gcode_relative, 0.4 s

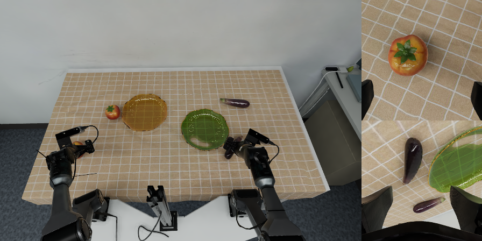R 207 -297 142, 53 -1 -85, 40 88 24, 81. L 207 388 145, 50 24 -83, 38 -92 -4, 102. Camera -157 -43 954, 53 -2 -85, -3 -100 0

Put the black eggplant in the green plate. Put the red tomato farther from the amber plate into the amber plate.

T1 G91 G1 X22.2 Y-5.3 Z-46.6 A0.9 B9.9 C-7.8 S57.5
T2 G91 G1 X16.5 Y27.3 Z-41.4 A-3.5 B4.8 C4.4 S101.6
